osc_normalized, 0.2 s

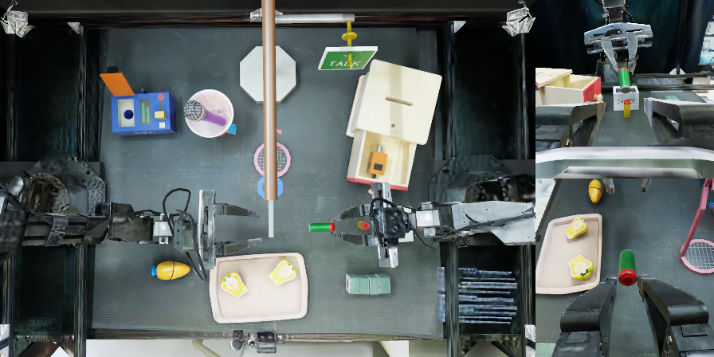R -48 -133 157, -10 87 -47, 99 5 -11, 16. L -49 20 157, -1 -100 -1, -100 1 -1, 37. Camera 19 -3 861, 4 0 -100, 0 -100 0

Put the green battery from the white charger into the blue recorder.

[-0.001, 0.158, 0.015, 0.135, -0.054, -0.037, 0.68, 0.000, 0.000, 0.000, 0.000, 0.000, 0.000, -0.26]
